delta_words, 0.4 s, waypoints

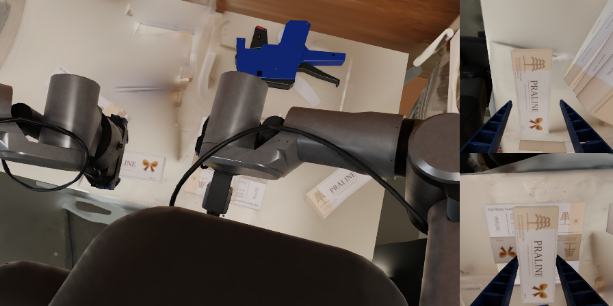R 2 855 152, 0 100 0, -97 0 25, 51. L -208 873 154, -1 100 0, 15 0 99, 69. Camera 915, 0 98 19, 100 0 0

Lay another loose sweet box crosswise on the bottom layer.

R down 18 near 1 close 35 L right 1 down 19 near 4 tipnear 1 tipright 1 close 30
